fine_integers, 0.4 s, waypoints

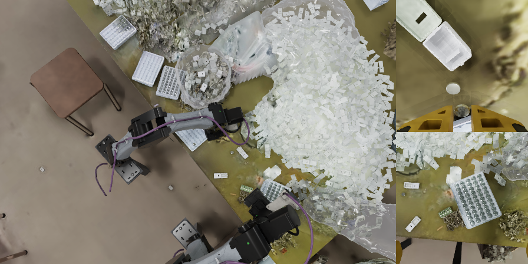R 276 -272 321, 51 1 -86, 1 -100 -1, 93. L 352 54 25, -3 1 -100, -49 -87 0, 9. Camera 136 -95 1357, 13 14 -98, 73 -69 0
27623,-27248,32078,-30197,-77,-8283,9300,35169,5403,2527,-30352,7877,530,942

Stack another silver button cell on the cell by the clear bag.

27610,-27238,32083,-30194,-78,-8282,9300,36278,5353,3629,-30355,8025,-69,458
